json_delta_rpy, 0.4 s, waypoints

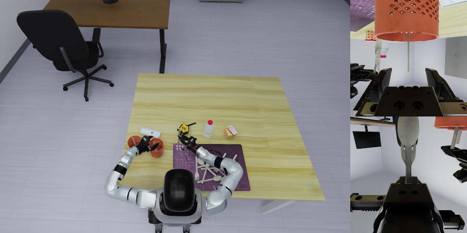R 368 26 197, 62 78 2, -78 62 -2, 9. L 347 171 160, 71 -63 -32, 66 75 -1, 56. Camera -184 20 1184, 57 4 -82, 9 -100 1

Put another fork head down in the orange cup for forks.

{"right": {"position": {"x": -0.1, "y": -0.1, "z": 0.2}, "rotation": {"roll": 0.2, "pitch": 0.1, "yaw": -0.1}, "grip": 0.00}, "left": {"position": {"x": 35.9, "y": -98.0, "z": 68.9}, "rotation": {"roll": -3.0, "pitch": -0.5, "yaw": -6.0}, "grip": 0.70}}
